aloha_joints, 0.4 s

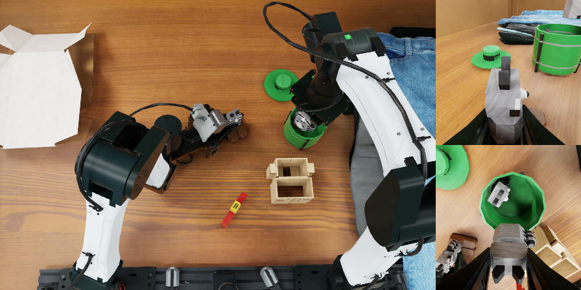R joints 12 107 94 -77 0 60, 343 -181 148, 1 0 -100, -75 -66 0, 32. L joints -24 131 39 79 37 8, 368 -21 41, 47 -86 -17, -88 -48 -1, 27. Camera 29 35 866, 32 -3 -95, -1 -100 2
[-0.420, 2.283, 0.672, 1.381, 0.650, 0.139, 0.29, 0.210, 1.869, 1.634, -1.336, -0.006, 1.046, 0.35]

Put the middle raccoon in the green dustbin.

[-0.420, 2.288, 0.672, 1.381, 0.650, 0.139, 0.23, 0.208, 1.865, 1.645, -1.344, -0.005, 1.037, 0.28]
